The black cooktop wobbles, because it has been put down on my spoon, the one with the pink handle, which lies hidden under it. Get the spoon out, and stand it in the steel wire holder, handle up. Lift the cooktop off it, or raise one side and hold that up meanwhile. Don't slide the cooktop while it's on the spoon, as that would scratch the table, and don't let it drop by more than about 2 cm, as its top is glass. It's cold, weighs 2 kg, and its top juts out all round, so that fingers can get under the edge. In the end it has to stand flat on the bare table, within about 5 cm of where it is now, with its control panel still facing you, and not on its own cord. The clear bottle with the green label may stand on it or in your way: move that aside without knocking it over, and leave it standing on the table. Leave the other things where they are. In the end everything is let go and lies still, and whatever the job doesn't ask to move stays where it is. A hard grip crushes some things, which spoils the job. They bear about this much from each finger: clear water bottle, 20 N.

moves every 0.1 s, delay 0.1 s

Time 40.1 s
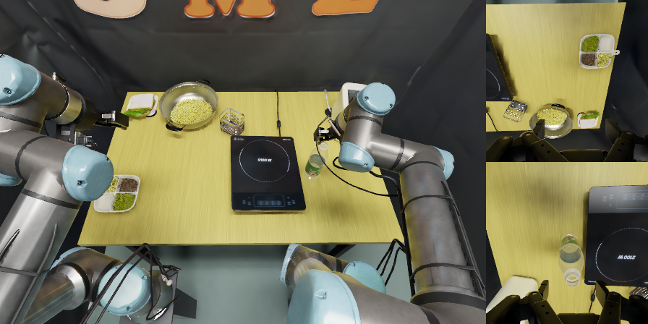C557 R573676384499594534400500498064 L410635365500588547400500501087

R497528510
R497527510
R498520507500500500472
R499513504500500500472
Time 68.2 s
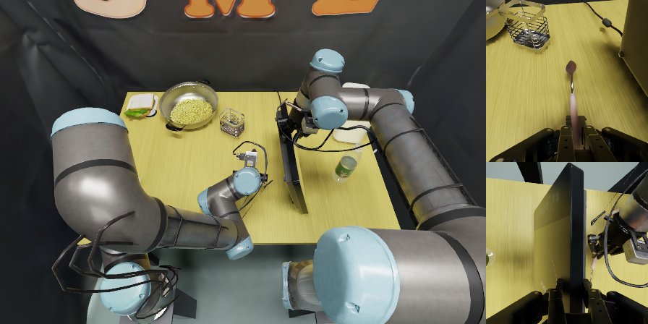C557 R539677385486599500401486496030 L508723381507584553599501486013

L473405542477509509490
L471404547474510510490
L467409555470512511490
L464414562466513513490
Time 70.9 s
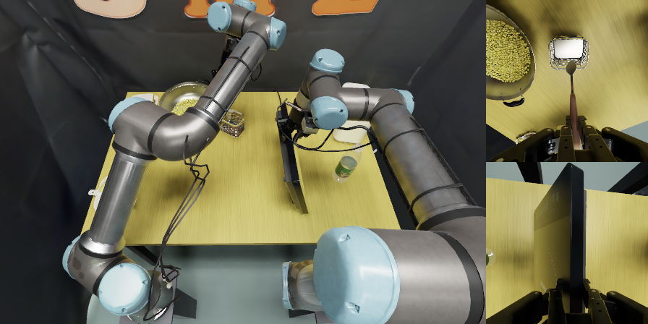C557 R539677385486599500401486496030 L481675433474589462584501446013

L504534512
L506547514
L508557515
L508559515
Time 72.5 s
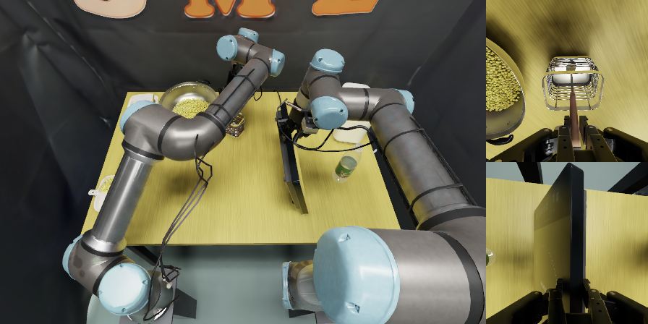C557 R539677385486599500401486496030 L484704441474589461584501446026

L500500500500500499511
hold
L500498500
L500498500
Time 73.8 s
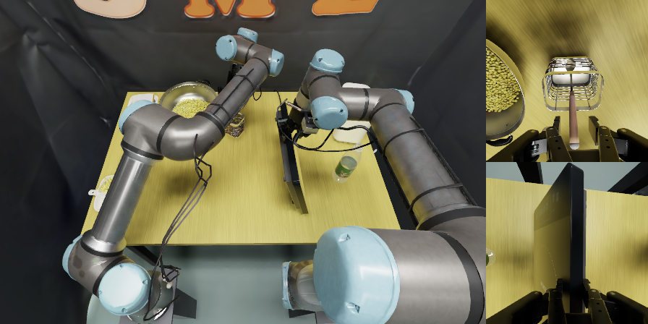C557 R539677385486599500401486496030 L484704441475589461584500446045

L500463500
L492448498
L485437496
L476437494
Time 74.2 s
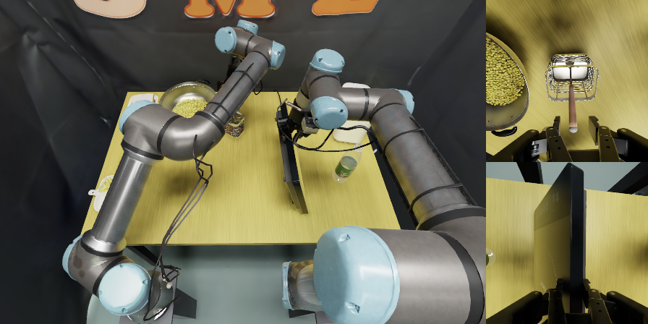C557 R539677385486599500401486496030 L484695441475589462584500446045

L469441493
L472452493
L476462494
L483476496
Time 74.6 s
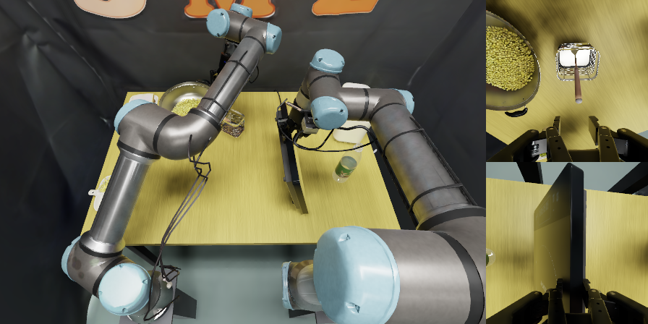C557 R539677385486599500401486496030 L478681439475589461584500446045

L490485498
L494492499
L497496500
L498498500
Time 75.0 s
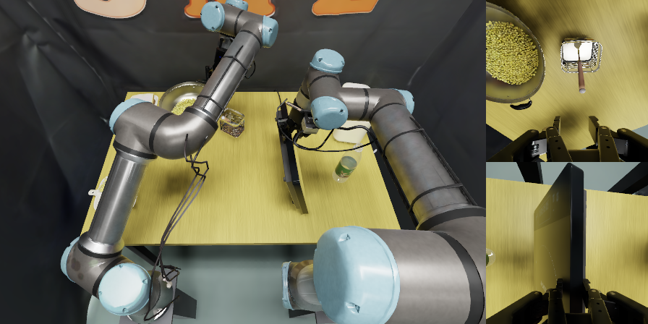C557 R539677385486599500401486496030 L475677438475589461584500446045

hold
hold
hold
hold
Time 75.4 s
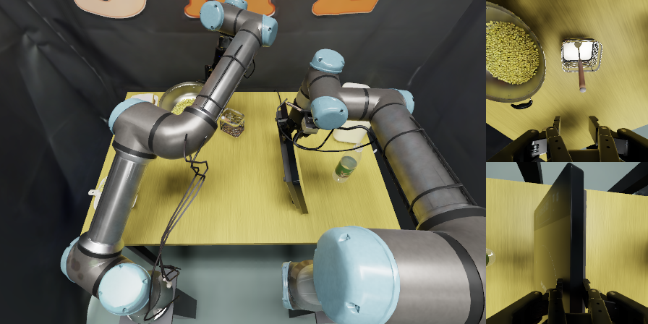C557 R539677385486599500401486496030 L474677438475589461584500446045

hold
L497498499
L493495498
L482488495
L472481491
R498501500 L456471487
R495502500500500498490 L444462483
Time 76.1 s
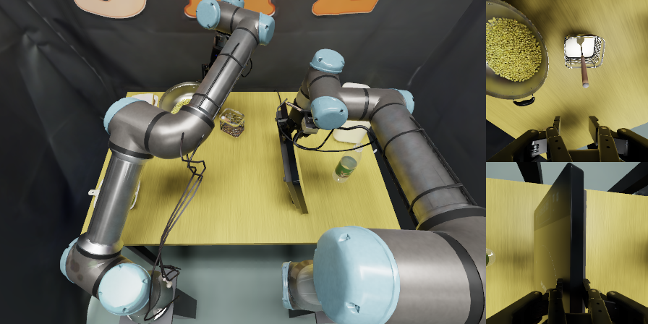C557 R539677385486599500401486496030 L470673437475589461584500446045

R488505500500500495490 L433455479
R481507500500500492490 L426450477
R471512500500500487490 L421448475
R463516500500500483490 L419446474
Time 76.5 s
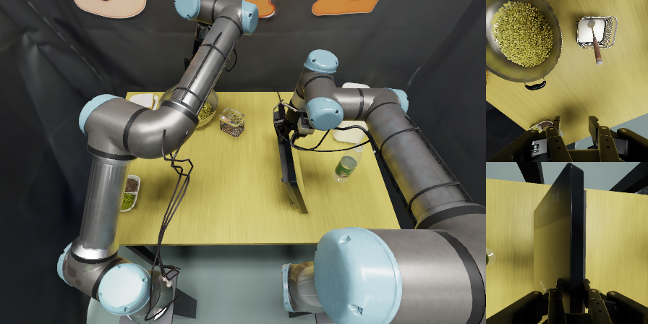C557 R537677385489599500401489496030 L456664433475589462584500446045

R457521500500500479490 L419447474
R453525500501500477490 L421447474
R452528500501500475490 L429453477
R451529500501499474490 L437458479
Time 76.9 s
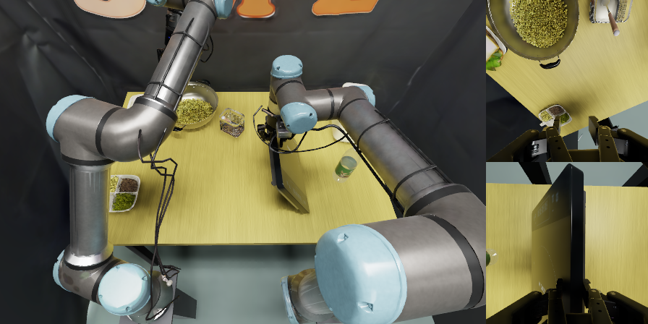C557 R527682385505600500400505496030 L437651426475589462584500446045

R451531500501499474490 L452468484
R451532500501499473490 L464476488
R452533500502499473490 L477484493
R453534500502499472490 L487490496
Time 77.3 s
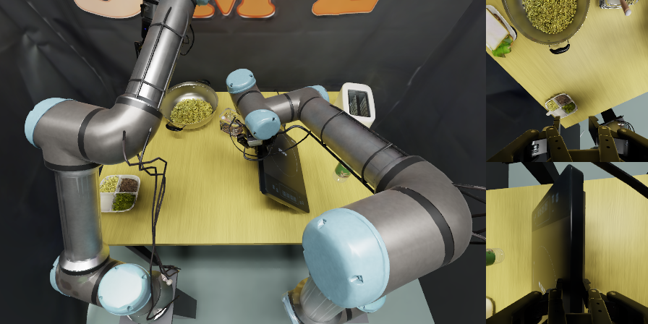C557 R516690384527596500404527496030 L424643422475589461584500446045

R455537501502500472490 L493494498
R457539501502500472490 L497497499
R460541501502500472490 L499498499
R462543501502499472490
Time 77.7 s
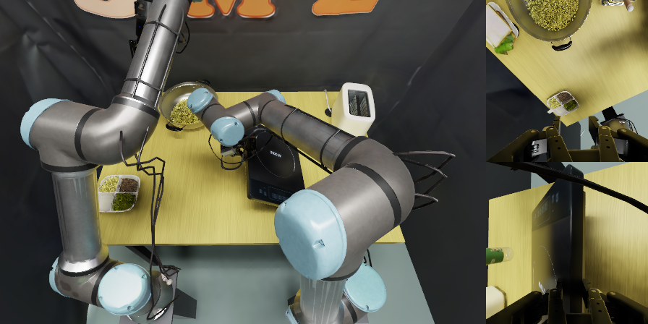C557 R505699384549587501413549496030 L421641421475589461584500446045

R465546501502499472490
R467547501501499471490
R471547501501499472490
R475547500501499473490
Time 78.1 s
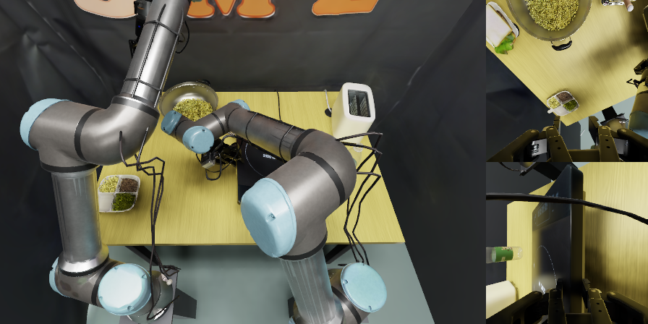C557 R497711384568573502427568497030 L421641421475589461584500446045

R480542500501499477490
R484537500501499480490
R488530501501499484490
R490525501501500486490
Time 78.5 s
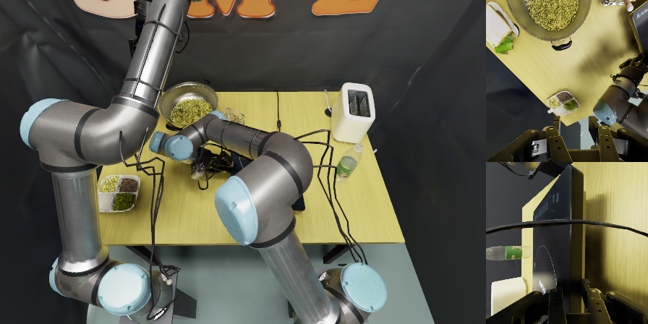C557 R492721383582557503443582497029 L421641421475589461584500446045

R492519501501500489490
R494515501501500491490
R496509501501500494490
R497505501500500497490
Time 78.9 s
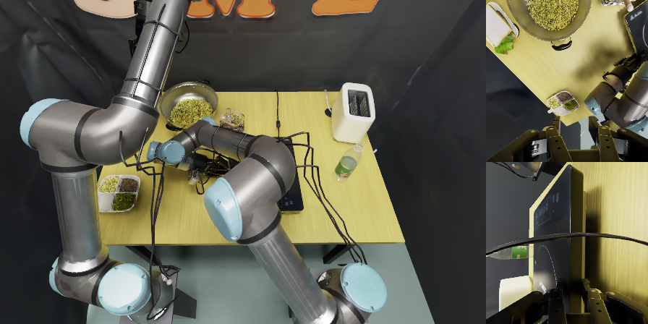C557 R490727383588548503452588498029 L421641421475589461584500446045

R498502501
R498500501
hold
hold
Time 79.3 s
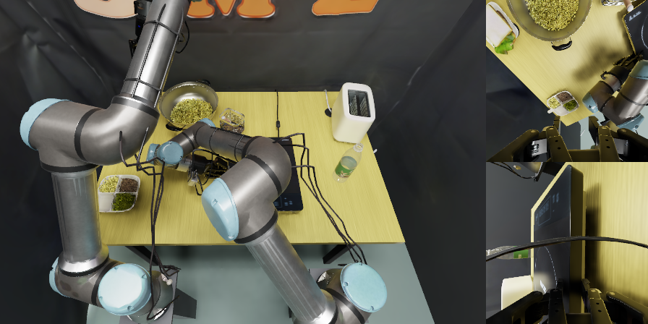C557 R490728384588547503453588498029 L421641421475589461584500446045

hold
hold
R499499500500499500525
R499499500500499500525
R499499500500499500525
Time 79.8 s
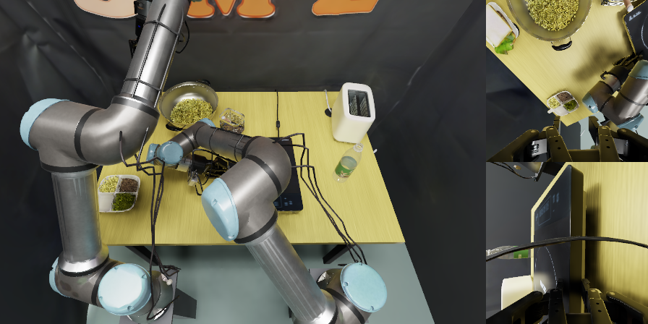C557 R490728384588547503453588497029 L421641421475589462584500446045

R499499501501500500525
R499499501501500500518
hold
hold
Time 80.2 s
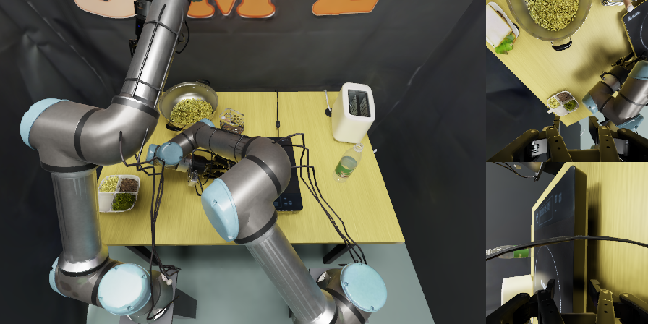C557 R490728384589546504454589497054 L421641421475589461584500446045

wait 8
R497499499
R493497499
R483491499
R474487499
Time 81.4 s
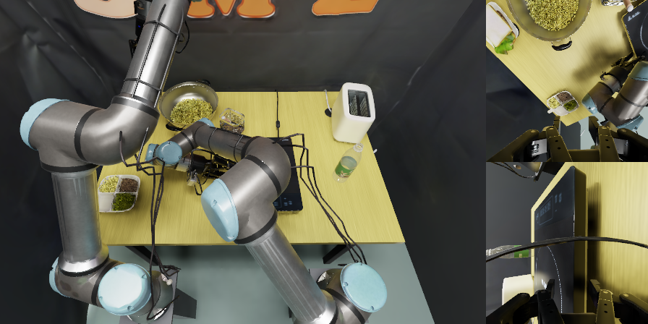C557 R489727384588547504453588498054 L421641421475589461584500446045

R471478499
R470469499
R475462499
R481457499
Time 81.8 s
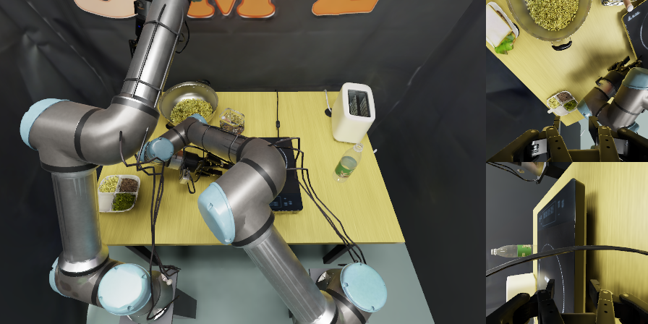C557 R483722384588547504453588498054 L421641421475589461584500446045

R487462499
R491468499
R494477499
R497485500
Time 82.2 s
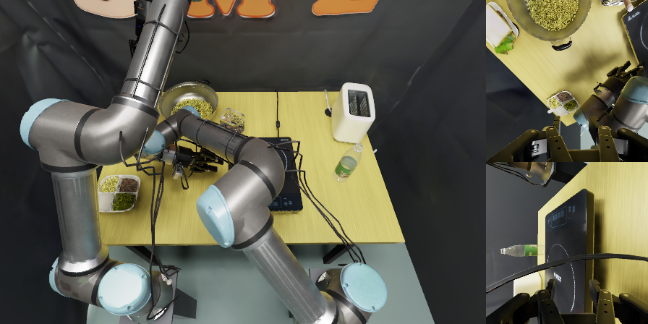C557 R479713383589546504454589498054 L421641421475589461584500446045

R498491500
R499495500
R499497500
R500498500
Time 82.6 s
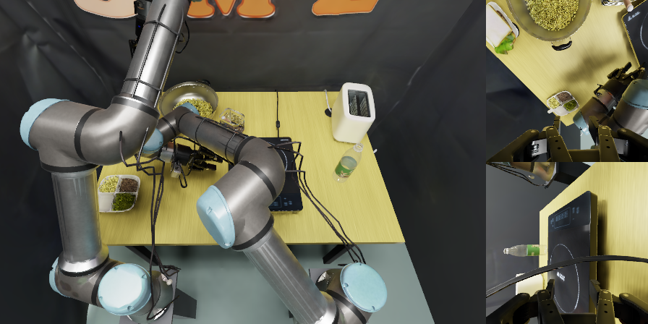C557 R478711383589546504454589498054 L421641421475589461584500446045

hold
hold
hold
hold
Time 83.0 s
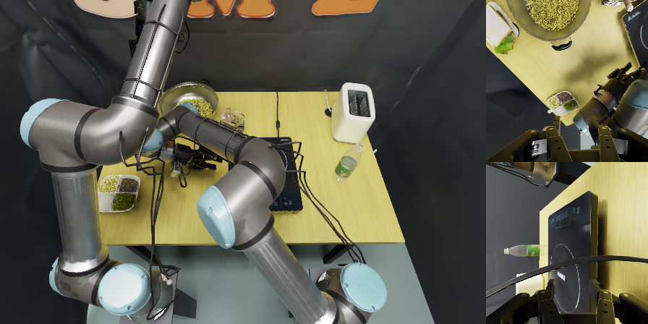C557 R478710383588547504454589498054 L421641421475589461584500446045

hold
hold
hold
hold
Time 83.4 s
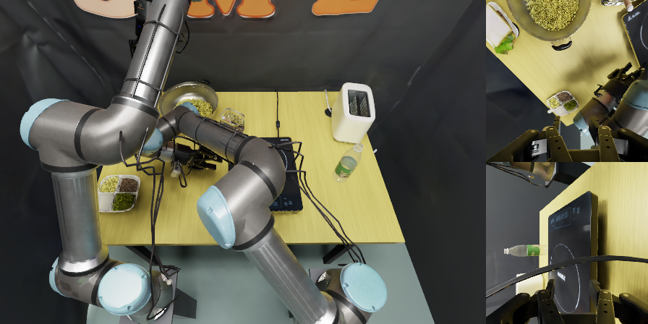C557 R478710383588547504453589498054 L421641421475589461584500446045

hold
hold
hold
hold
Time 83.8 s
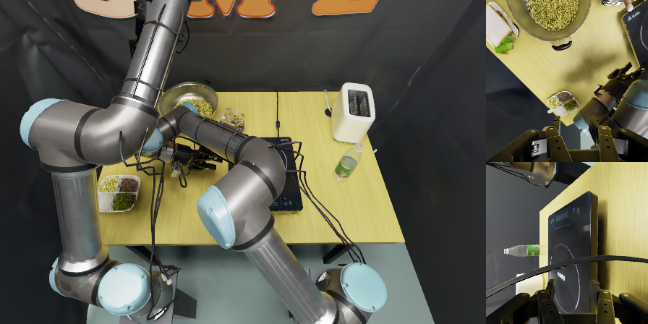C557 R478710383588547504454589498054 L421641421475589461584500446045

hold
hold
hold
hold
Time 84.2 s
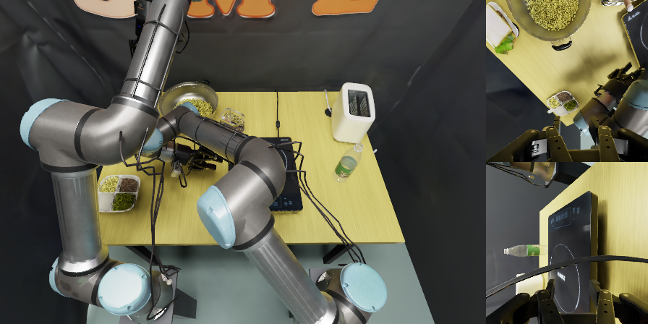C557 R478710383588547504454589498054 L421641421475589461584500446045

done
